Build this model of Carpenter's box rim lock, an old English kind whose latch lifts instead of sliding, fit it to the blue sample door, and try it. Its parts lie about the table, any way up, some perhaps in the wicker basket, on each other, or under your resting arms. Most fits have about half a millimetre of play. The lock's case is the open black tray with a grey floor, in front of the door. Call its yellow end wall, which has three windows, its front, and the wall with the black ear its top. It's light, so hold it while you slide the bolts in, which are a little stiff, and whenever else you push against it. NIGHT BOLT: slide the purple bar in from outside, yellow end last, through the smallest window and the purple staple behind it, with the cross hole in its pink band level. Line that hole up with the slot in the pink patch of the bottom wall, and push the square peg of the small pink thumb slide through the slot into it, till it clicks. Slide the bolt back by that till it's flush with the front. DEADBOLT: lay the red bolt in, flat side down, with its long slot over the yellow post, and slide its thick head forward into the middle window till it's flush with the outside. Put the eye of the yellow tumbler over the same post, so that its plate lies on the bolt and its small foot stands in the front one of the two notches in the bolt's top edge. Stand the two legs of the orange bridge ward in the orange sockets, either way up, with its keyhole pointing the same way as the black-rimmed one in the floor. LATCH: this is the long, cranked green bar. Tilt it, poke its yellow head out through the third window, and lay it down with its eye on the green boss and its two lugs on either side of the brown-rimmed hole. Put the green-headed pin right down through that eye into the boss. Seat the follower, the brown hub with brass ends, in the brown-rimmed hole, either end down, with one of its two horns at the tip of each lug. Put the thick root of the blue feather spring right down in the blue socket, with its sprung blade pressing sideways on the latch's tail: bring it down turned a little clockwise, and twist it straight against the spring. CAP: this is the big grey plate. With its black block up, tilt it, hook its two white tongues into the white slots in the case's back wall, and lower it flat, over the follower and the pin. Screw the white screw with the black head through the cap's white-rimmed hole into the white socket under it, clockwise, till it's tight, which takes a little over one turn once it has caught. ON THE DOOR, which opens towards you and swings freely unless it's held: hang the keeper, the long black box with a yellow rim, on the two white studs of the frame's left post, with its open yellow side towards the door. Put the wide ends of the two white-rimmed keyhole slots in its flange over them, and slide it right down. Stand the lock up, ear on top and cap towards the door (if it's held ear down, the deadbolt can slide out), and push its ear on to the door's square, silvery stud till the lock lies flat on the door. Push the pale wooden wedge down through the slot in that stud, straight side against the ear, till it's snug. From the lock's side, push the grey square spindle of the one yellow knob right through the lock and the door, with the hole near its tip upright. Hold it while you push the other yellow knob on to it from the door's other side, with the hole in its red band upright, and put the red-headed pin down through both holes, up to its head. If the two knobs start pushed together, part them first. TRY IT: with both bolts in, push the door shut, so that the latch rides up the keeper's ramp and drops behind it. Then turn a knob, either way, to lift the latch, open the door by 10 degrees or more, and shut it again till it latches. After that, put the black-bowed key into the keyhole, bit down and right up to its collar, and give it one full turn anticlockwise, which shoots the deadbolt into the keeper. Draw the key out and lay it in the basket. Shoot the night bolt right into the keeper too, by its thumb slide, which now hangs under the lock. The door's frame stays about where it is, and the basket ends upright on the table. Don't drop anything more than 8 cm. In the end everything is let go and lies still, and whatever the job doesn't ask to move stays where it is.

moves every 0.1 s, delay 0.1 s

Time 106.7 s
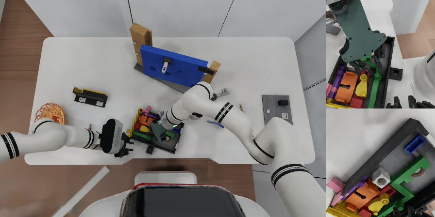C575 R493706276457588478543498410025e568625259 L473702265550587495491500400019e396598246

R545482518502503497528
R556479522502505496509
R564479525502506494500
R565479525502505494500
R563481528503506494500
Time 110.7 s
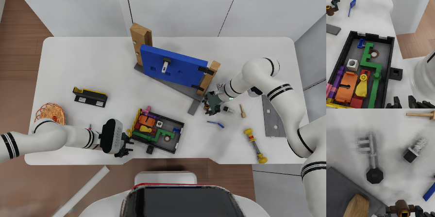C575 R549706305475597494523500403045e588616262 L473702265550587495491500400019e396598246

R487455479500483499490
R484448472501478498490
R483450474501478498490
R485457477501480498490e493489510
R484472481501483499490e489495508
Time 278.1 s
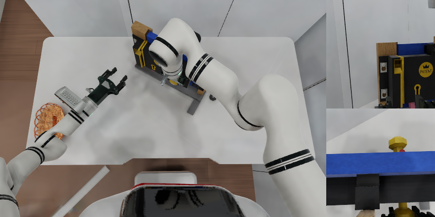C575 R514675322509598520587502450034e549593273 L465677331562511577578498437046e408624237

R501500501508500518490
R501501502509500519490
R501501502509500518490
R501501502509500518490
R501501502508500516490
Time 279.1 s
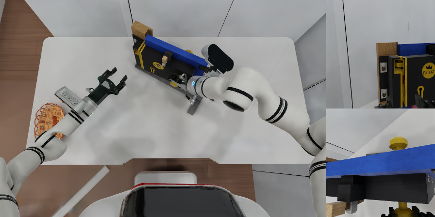C575 R515675320463584540579551466033e592612262 L465677331562511577578498437046e408624237

R504500488499488501490
R504500489499489501490
R502500493499494501490
R500500498
hold
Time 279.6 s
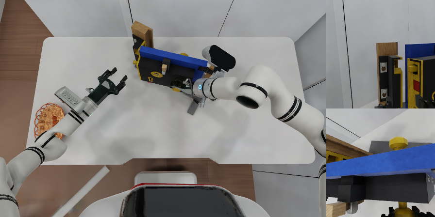C575 R516675315457584533584551480033e596609261 L465677331562511577578498437046e408624237

hold
hold
R500500499498501492490
R500500499496501483490
R500500499496498478490
R500500499495498477490
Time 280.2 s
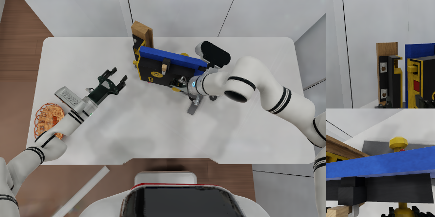C575 R516675316470591529590537477033e588605267 L465677331562511577578498437046e408624237

R500500498495499477490
R500500497496499477490
R499500501497504483490
R497499505497508489490
R497500507499510495490
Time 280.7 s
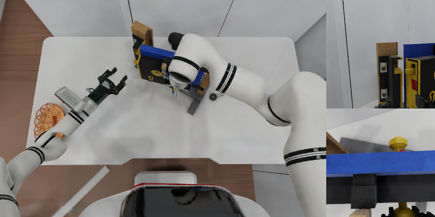C575 R516675317503598521596503471033e561594276 L465677331562511577578498437046e408624237

R497500507500510498490
R498500507500509499490
R498500508500509499490
R498500508500509500490
R499500509501508500490
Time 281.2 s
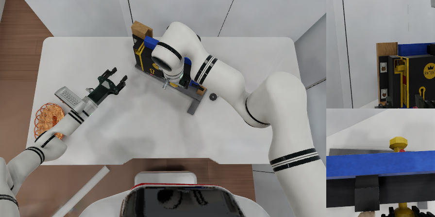C575 R515675320509598518589500454034e550592275 L465677331562511577578498437046e408624237

R500500506501505499490
R501500503
hold
hold
hold
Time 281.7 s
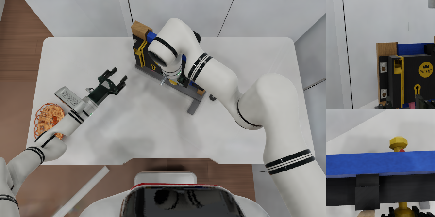C575 R514675322511598518586500449034e546591274 L465677331562511577578498437046e408624237

R501500500500500500519
R501500500500500500519
R501500500500500500515
hold
hold
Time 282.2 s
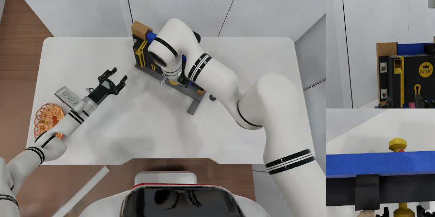C575 R515675322511598518586500449051e546591274 L465677331562511577578498437046e408624237

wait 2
R499488497
R498475494
R501476494500501501463
R506484493500502501463
R520493486500506501476
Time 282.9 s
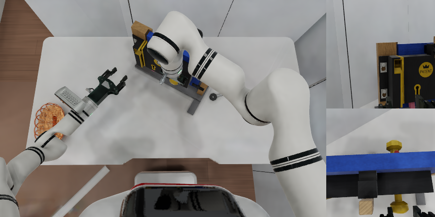C575 R514667320510598518586501448029e551588275 L465677331562511577578498437046e408624237

R529498480501508502494
R544501473500512503500
R553501468500515504500
R554502468500514504500e559524490
R550502470500513504500e553523485
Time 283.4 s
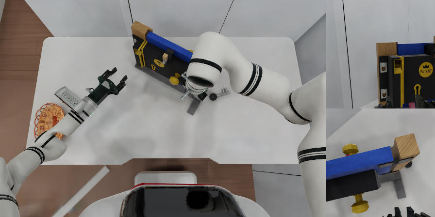C575 R531666306507598518574507433014e573593275 L465677331562511577578498437046e408624237

R542507479500512503500
R535509488500511502500
R527513499500511503500
R524517507500510503500
R523527519500512504500
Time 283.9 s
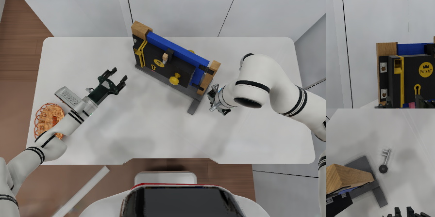C575 R549670298505598517558511419014e592602267 L465677331562511577578498437046e408624237

R523534528500514504500
R525540533500516505500
R524543534500516506500
R520536527500514504500
R513527521500511504500
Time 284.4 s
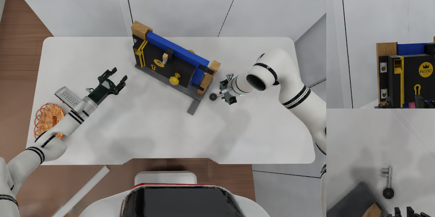C575 R563688313502599517534515407014e597608261 L465677331562511577578498437046e408624237

R503514512500505503500
R500504503
R496500500
R497500500
R498500500
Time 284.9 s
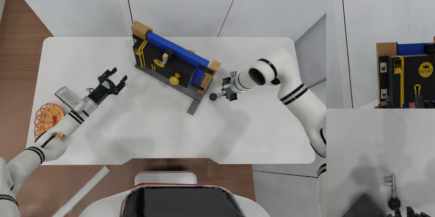C575 R565694317501599517527516405014e596610261 L465677331562511577578498437046e408624237

R498500500
R498500500
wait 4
R502518504
R504535507
R505542506
R504542506
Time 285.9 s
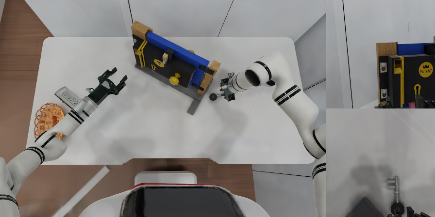C575 R566702320500599517527517405014e593613261 L465677331562511577578498437046e408624237

R501534505
R499526504
R498516503
R498510500
R499507500
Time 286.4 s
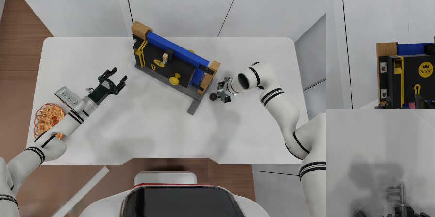C575 R567716322500599517526517405014e586618261 L465677331562511577578498437046e408624237

R501507500
R501504500
hold
hold
hold
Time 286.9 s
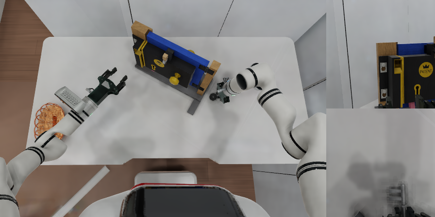C575 R567718322500599517527516405014e584618261 L465677331562511577578498437046e408624237

hold
R501501500499500499485
R501501500499500499485
R499500500500500500493
R500500499500500500493
R502500500500500500493
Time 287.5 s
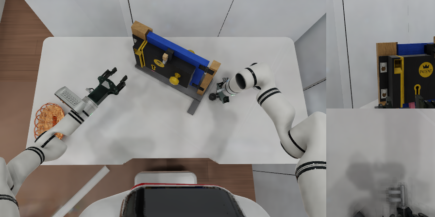C575 R567718322500599517527516405007e584618262 L465677331562511577578498437046e408624237

R502500500
hold
hold
hold
R500485500 L508504493504504507479
R500471500 L516508486508508513479
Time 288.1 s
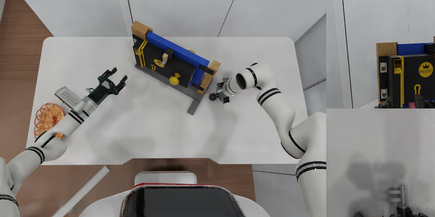C575 R567717322500599516527516405007e585618262 L466678330563512577577501437042e408624237

R499473499500499500493 L521510481510510517487
R497482494499499501493 L522512480511511519500
R486490483498499505493 L522513479510511519500
R478495475498499508493 L522512480511511519500
R468498463496498511493 L521512480512511518500
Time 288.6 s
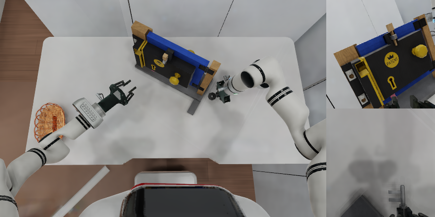C575 R562707318495599515527516405007e591616260 L477683320572518567557539428025e408624236

R461498455495497513493 L520513480512512518500
R454499459494497514493e502520480 L522513480512512517500
R452500466494497514493e493521483 L522511481513513517500e500502497
R441501473494497516493 L522511481513513516500
R436500479494497517493 L521512480514513516500
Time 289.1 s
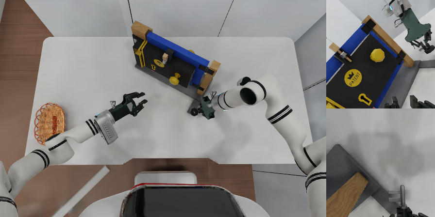C575 R539706300471596507529515405007e593624251 L488689310579527555523571433025e408624236

R444499487496497514493 L522512480514514515500
R453498490497498511493 L522511481514514515500e502498509
R474498495498499506493 L522510481515514514500e503497510
R490499498 L521509483515514513500
R498499500 L521511483515514513500
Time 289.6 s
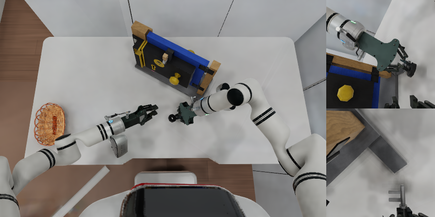C575 R519707295454589500529515406007e586628251 L498695299583535543486589456025e409624238

R497499500 L523510481515515513500
R497499500 L519509484513513511500
R497499500 L515507487510511508500e504497511
R498499500 L508504493505505504500e502496509
L503499501
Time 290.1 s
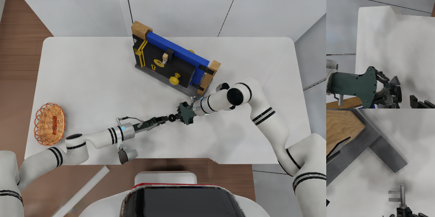C575 R519706295454589500529515406007e586628251 L507700291585541534462591484025e411625241

hold
hold
hold
L508504503501501501500
L516508506501501502500
L517507505
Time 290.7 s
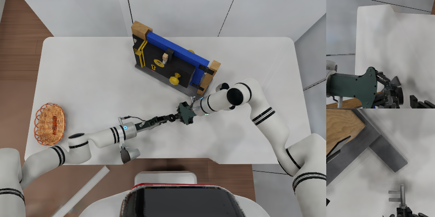C575 R519706295454589500529515406007e586628251 L509701292584542534461591485025e413625242

L512504504
L508504504
L509503504
L506501503
L502499502
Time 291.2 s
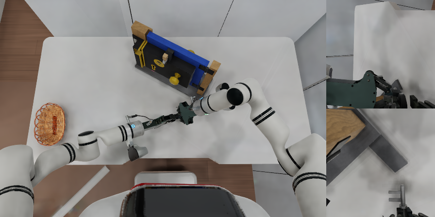C575 R519706295454589500529515406007e586628251 L515704293584543533460590486025e418627244

hold
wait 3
L500499501
L500499501
hold
L501499501501500500475
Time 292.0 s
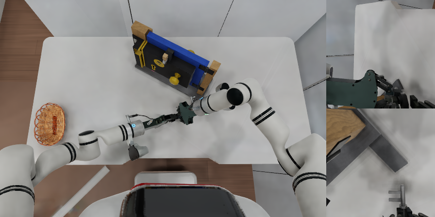C575 R518706295454589500529515406007e586628251 L515704294584543534460590485025e418627244

L501499500501500500475
L501500499500500500488
L501500499500501500493
L501500499500501500493
L500500499500500500493
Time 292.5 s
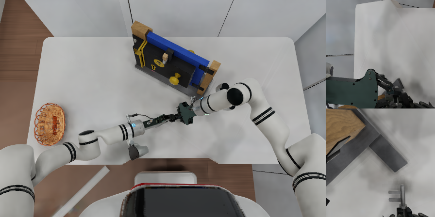C575 R519706295454589500529515406007e586628251 L515703294584542534460591486008e418627244

hold
hold
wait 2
R500500501500500500514
R500500501500500500514
R500500500500500500511
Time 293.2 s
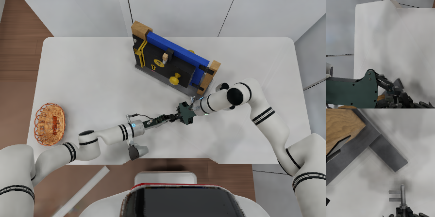C575 R518706296454589500529516406014e586628251 L515703294584542534460591486008e418627244

R502501498
R502501498
hold
hold
R506489500
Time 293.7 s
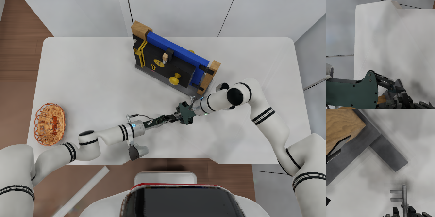C575 R518706295454589500529515406020e586627251 L515703294584542534460591486008e418627244

R511478500
R515476502
R515479501
R510489501
R504497501
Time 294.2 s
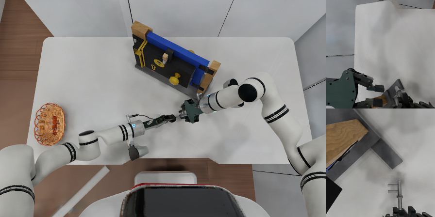C575 R523697295454589500529516406020e591625252 L515703294584542534460591486008e418627244

L488489510496494497493
L475478519491488493493
L465473526488484490493
L462473527486482489493
L469478522486483486493
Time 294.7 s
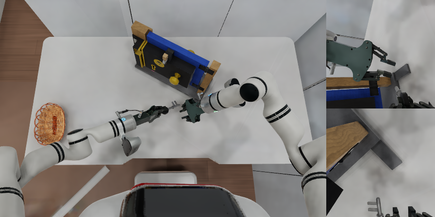C575 R523696295454589500529515406020e591625252 L505694302582539543475591466008e412624243

L475485517487485483493
L483492511488486481493
L487495509489487480493
L492496506489488479493
L492496506489488479493
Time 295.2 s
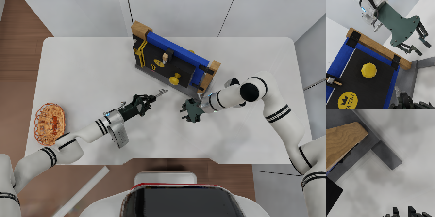C575 R523696295454589500529515406020e591624252 L494688311578525557517580442008e410625238

L493497506489488479493e516519486
L492497506489488479493e517519485
L493498505490489479493
L493497506490488479493
L493496507489488479493
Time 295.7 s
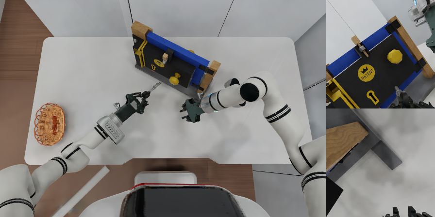C575 R523696295454589500529515406020e591624252 L489686315571510570556552436008e417633232

L492497506489488479493
L489497508490487479493
L490497507489487479493
L494498508491490482493
L497498509492492485493
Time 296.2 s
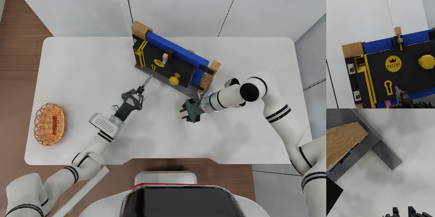C575 R523696295454589500529515406020e591624252 L484685319555503583582512445008e423637227

L503499514496495492493
L508499517499498496493
L507499511
L505497503
hold
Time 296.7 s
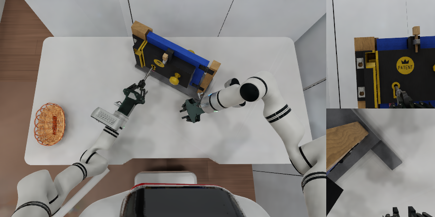C575 R523696295454589500529515406020e591624252 L485685325550502586586499450008e428639229

hold
L502499501
L503499503
L503499504
L502500504
L502500503
L502499503
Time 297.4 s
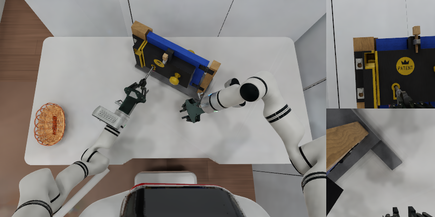C575 R523696295454589500529515406020e591624252 L487685326550501586586500450008e429639230

L502500504
L502500504
L502499502
hold
hold
